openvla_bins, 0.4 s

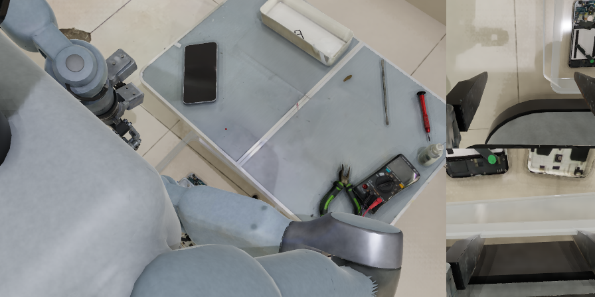R -147 233 1048, -12 48 87, 73 63 -25, 84. L -219 -26 983, 3 33 94, 73 64 -25, 83. Camera 1126, 0 -37 -93

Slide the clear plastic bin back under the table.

147 108 136 145 141 123 212 128 128 128 128 128 128 214
